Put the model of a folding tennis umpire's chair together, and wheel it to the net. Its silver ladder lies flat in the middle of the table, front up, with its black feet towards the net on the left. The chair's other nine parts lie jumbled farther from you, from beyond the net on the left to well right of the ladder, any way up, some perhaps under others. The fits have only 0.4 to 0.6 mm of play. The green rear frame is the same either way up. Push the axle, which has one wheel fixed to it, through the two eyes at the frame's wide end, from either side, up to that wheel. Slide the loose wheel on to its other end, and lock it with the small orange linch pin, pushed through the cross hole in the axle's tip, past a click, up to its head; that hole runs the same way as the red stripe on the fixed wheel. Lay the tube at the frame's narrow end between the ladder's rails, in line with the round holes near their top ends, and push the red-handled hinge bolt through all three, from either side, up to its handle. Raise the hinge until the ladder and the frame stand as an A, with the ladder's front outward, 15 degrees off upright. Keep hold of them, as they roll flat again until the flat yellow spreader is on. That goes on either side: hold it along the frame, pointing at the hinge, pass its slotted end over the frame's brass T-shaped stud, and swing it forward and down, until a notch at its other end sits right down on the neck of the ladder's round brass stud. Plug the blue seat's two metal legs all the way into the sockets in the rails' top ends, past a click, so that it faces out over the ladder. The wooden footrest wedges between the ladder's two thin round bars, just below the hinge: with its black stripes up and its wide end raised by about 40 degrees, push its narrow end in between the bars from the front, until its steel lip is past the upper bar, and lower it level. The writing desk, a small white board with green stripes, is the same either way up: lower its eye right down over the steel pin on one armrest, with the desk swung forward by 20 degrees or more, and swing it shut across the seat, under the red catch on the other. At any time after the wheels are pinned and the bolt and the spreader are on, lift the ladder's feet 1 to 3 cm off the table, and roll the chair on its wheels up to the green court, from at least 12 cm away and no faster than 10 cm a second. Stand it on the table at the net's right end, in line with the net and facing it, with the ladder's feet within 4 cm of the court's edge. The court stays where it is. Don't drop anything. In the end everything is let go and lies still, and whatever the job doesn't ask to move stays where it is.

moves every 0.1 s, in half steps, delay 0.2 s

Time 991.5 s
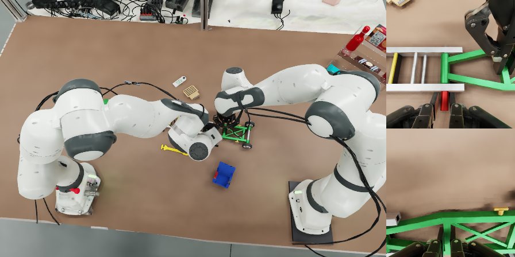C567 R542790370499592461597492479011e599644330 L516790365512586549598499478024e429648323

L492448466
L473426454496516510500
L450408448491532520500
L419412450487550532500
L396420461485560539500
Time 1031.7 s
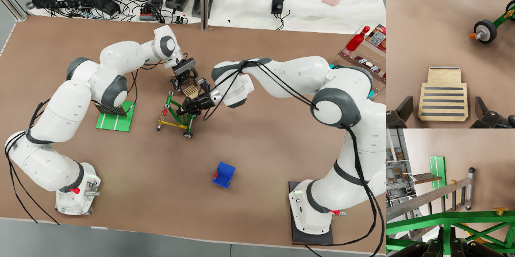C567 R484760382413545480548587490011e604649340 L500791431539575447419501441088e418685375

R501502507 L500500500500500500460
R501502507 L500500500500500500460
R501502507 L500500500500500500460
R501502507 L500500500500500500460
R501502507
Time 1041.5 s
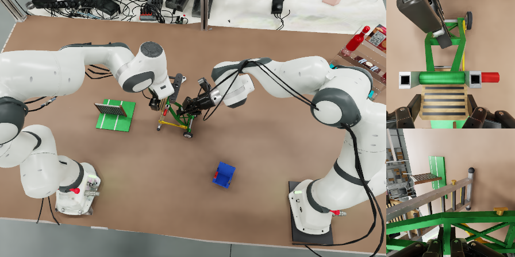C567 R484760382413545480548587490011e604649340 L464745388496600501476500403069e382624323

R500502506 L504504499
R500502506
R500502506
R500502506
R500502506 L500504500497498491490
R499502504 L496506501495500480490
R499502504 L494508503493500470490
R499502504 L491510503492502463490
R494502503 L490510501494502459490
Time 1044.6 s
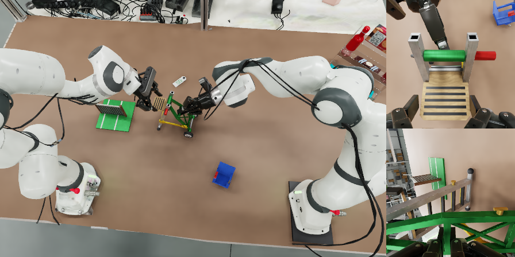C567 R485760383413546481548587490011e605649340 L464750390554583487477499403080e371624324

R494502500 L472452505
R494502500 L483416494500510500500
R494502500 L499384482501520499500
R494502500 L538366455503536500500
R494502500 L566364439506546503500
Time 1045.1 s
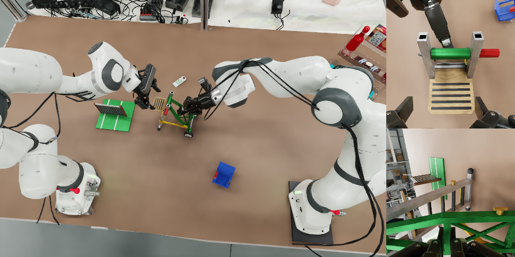C567 R485760383413546481548587490011e605649340 L463747392551585487475500403089e369624324

R494502500 L592388422508558509500
R494502500 L605416416511566512500
R494502500 L613448407515570516500
R494502500 L616474407520574517500
R496502501 L613498407521576519500
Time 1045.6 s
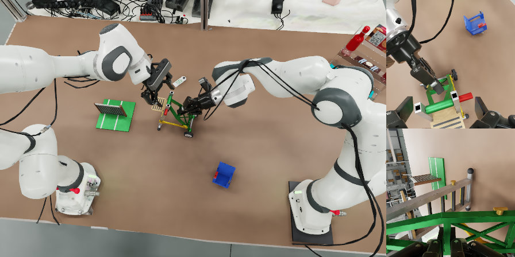C567 R485760383413546481548587490011e605649340 L478725380544587477446504416089e367624321

R496502501 L611512407522578517500
R496502501 L602526407524576516500
R496502501 L598532406525576515500
L589540403524574513500
L584544402524572513500
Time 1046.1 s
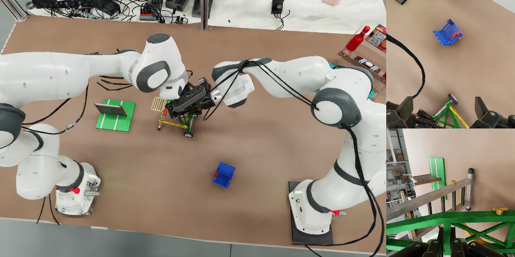C567 R485760383413546481548587490011e605649340 L502725359524593473415508449089e385625321

L577550404525568512500
L574556404527568510500
L567562402525564509500
L564568405525562506500
L561578411525560503500e575540480
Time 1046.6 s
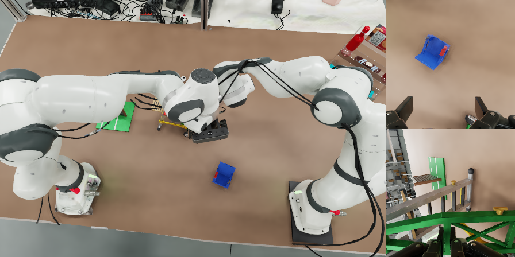C567 R485760383413546481548587490011e604649340 L518736336508598481401506489089e404630316

L558584413525558503500e574544481
L551594420524552502500
L548602429521548502500
L541614447517540500500
L535622458516536499500
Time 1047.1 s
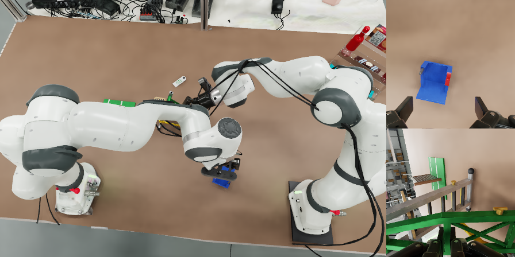C567 R485760383413546481548587490011e604649340 L529754314501600493403502524089e419638311

L526584483511524500500
L517542500507516499500
L512500516506510497500
L510476521506508497500
L504470521504508499500
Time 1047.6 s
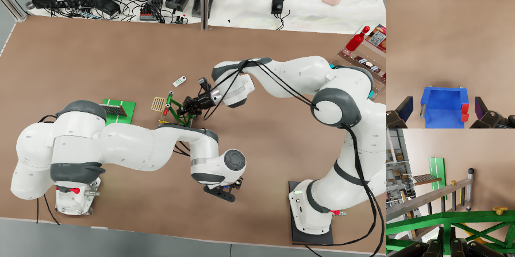C567 R485760383413546481548587490011e604649340 L533775304499600499408500538089e430648306

L501472521504506499500
L495478518
L490482515
L486488508
L486494503
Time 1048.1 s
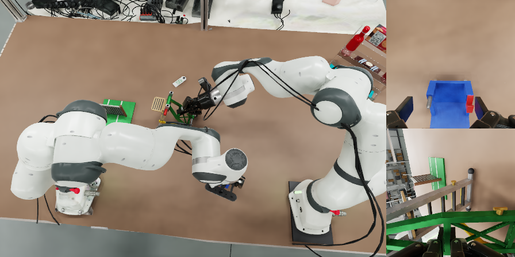C567 R485760383413546481548587490011e604649340 L535773306501600501409501541089e430648307

L487500498
L490504498
L492504497
L496502499
hold
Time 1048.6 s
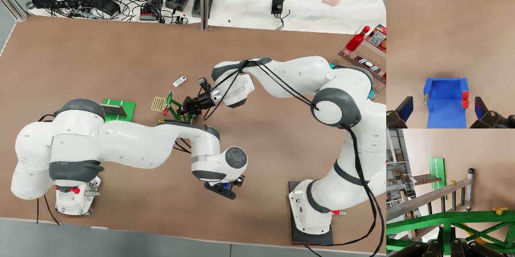C567 R485760383413546481548587490011e604649340 L534772307500600501409500541089e429647307

hold
L503498497
L503500497
L503502497
L503502497
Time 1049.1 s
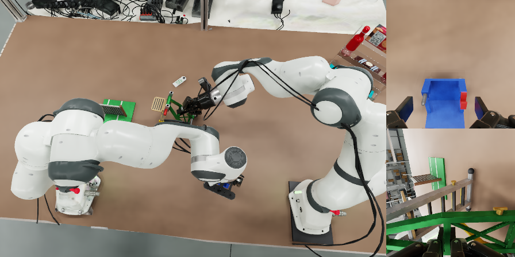C567 R485760383413546481548587490011e604649340 L533772307500600501409500541089e429647307

L503502497
L503502497
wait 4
L501520499
L500538497499498499500
L500538497
L503542497
L504542496
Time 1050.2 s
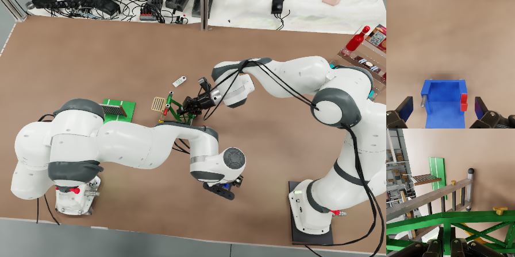C567 R485760383413546481548587490011e604649340 L533773307501600501409500541089e429647307

L507532496
L509530494
L509526494
L509526494
L509526494
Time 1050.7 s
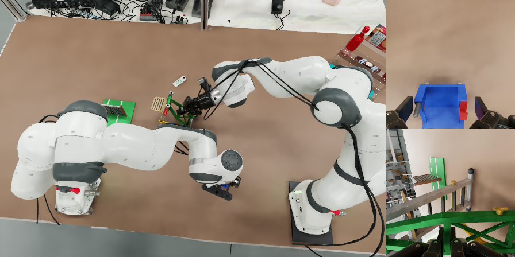C567 R485760383413546481548587490011e604649340 L532778307501600501409500541089e430649307

L509528494
L509528494
L509528494
L509528494
L509522494
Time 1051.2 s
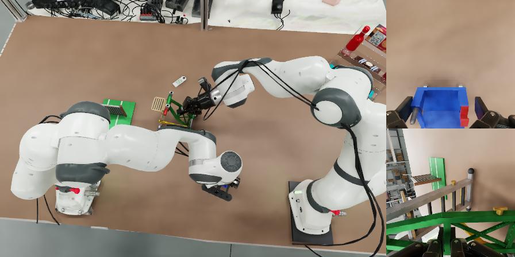C567 R485760383413546481548587490011e604649340 L532782307501600502409500542089e432650307

L510516496
L510512496
L510510496
L510510496
L510510496
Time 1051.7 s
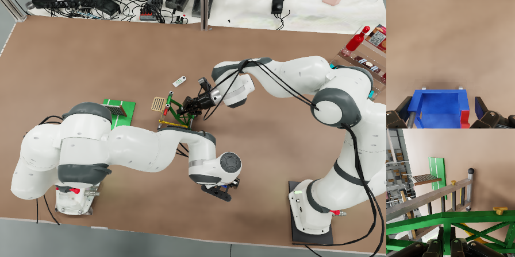C567 R485760383413546481548587490011e604649340 L532783307501600502409500542089e432651307

L510508496
L510506496
L510504496
L509502497
L506500500
hold
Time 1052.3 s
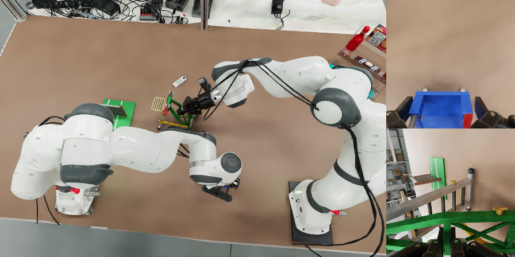C567 R485760383413546481548587490011e604649340 L533785306501600501409501541089e433652307

hold
L496498501
L494498500
L496498499
L494498500
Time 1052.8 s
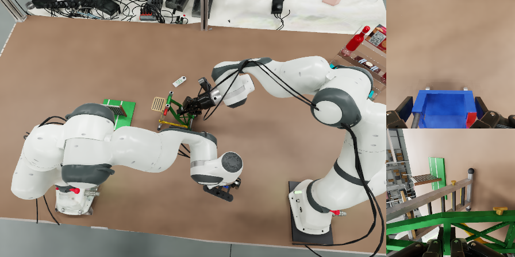C567 R485760383413546481548587490011e604649340 L534785306501600500409501540089e434652307

L494498500
L494498500
L496498501
L496498501
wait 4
L499498501500500500460
L499498501500500500460
L499498501500500500460
L499498501500500500460
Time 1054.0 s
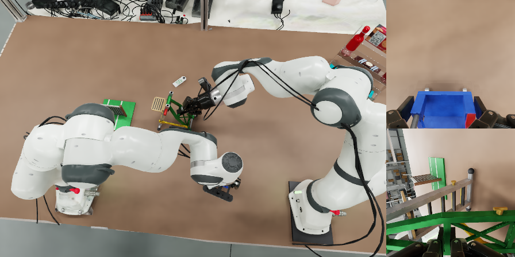C567 R485760383413546481548587490011e604649340 L534785306501600500409501540086e434652307

L500498500500500500460
L500498500500500500460
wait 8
L500474500
L500450500
L493418513499480499490
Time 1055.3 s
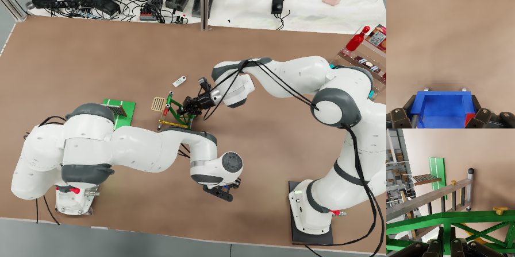C567 R485760383413546481548587490011e604649340 L534785306501600500409501540077e433652307

L485394522499460496490
L474390536497438494490
L461398543496426493490
L450414543496418493490
L446428541494416491490
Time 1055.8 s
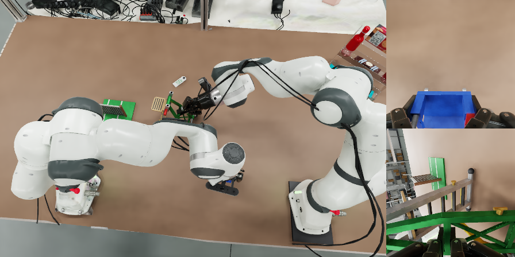C567 R485760383413546481548587490011e604649340 L534769310503600499403503522077e427645308

L446436539493414493490
L448440536492412491490
L453444537492412491490
L456446537490412490490
L458448537490412490490
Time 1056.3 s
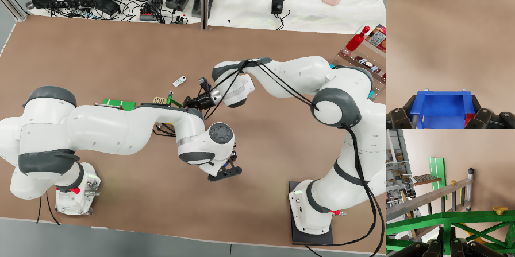C567 R485760383413546481548587490011e604649340 L526755320507600498405506470077e415636310

L461448538489412488490
L461450538489412488490
L464450538486414488490
L464452538486414488490
L467454538486414488490
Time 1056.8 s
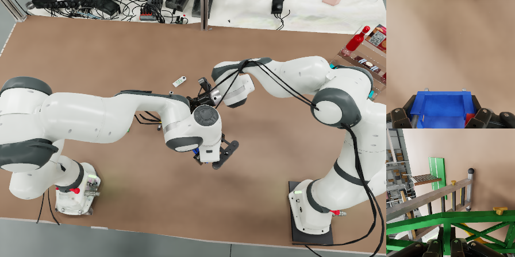C567 R485760383413546481548587490011e604649340 L519745328512599497435505424077e404630312

L467454538483412488490
L467456538483414488490
L468456539483414488490
L468456542482414490490
L468458545482414490490
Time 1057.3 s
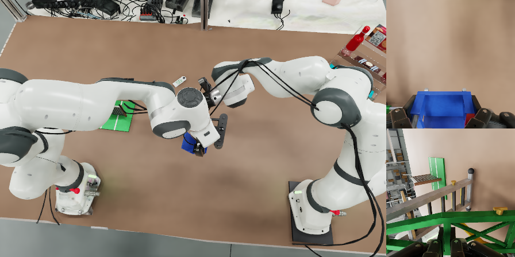C567 R485760383413546481548587490011e604649340 L512737337517598495483498401077e393626315

L468458548482414490490
L468460548480414491490
L468460548480414491490
L469460549478414491490e445494495
L469462549478414491490e448494492
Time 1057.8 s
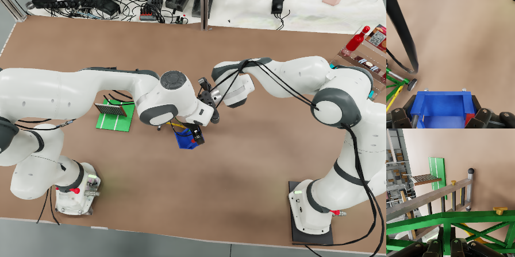C567 R485760383413546481548587490011e604649340 L506729345523597493535485408077e383624318

L469462546476414493490
L470464543476414493490
L471466539473416492490
L471466539472416494490
L471468539470416492490
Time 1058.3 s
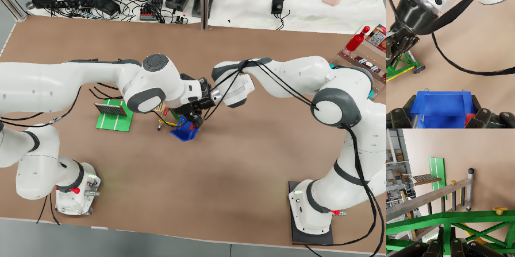C567 R485760383413546481548587490011e604649340 L499723355529595493576473441077e374623318

L470468540469416494490
L470468540468416495490
L471470542468416495490
L470472543468418495490
L470474543466418497490
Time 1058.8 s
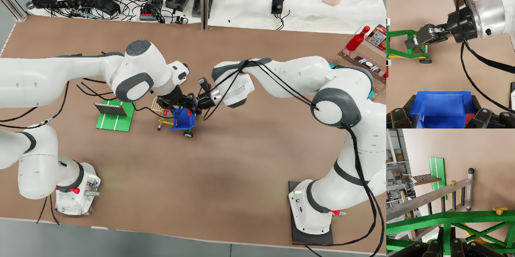C567 R485760383413546481548587490011e604649340 L493717363535593491593464492077e368623317

L470476543465418498490
L471476545463418497490
L472478546463418497490
L472482546463418497490e489500480
L471486548462420498490e493500481
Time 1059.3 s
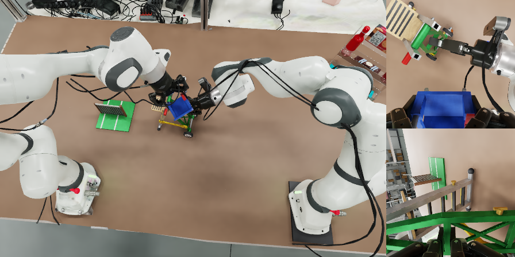C567 R485760383413546481548587490011e604649340 L487713371540591490583468546077e363623315

L471490548462420498490
L472498549460420499490
L474508548460420499490
L474528542465430501490
L474544539469440499490
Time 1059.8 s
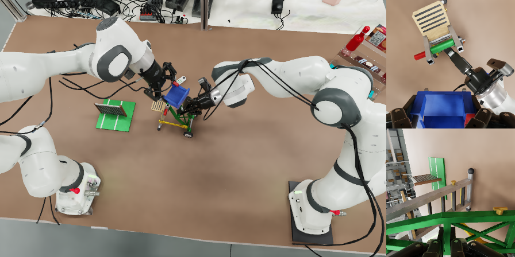C567 R485760383413546481548587490011e604649340 L480712380546588489550485585077e362623313

L480556531482460498490
L487562529492474500490
L497546525499484499490
L504528524501488499490
L509514524504492499490
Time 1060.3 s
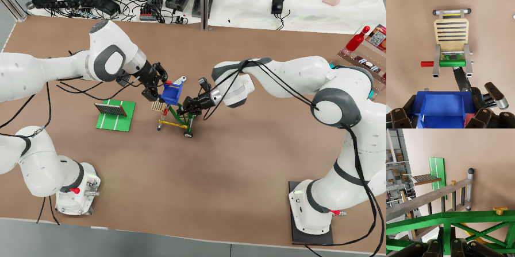C567 R485760383413546481548587490011e604649340 L475719383549586486525501597077e362623313

L509506524504494499490
L509504524504494499490
L509506524504494499490
L508506520504494499490
L508504514
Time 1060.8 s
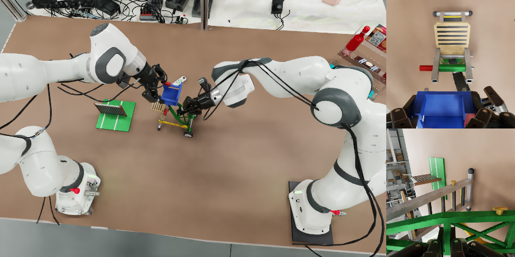C567 R485760383413546481548587490011e604649340 L474721384549586487523501597077e363623313

L508502506
L506500500
L504498499
L503496500
L503496500
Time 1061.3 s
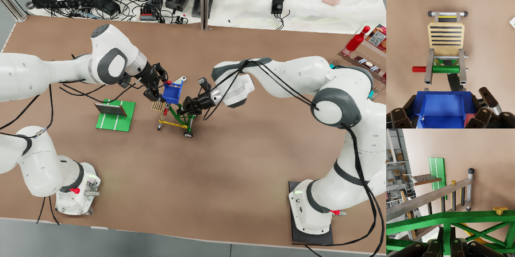C567 R485760383413546481548587490011e604649340 L475722386550586490521499598077e364623314

L501496501
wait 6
L497506497
L497512497
L497514497
L497514497
L497512497
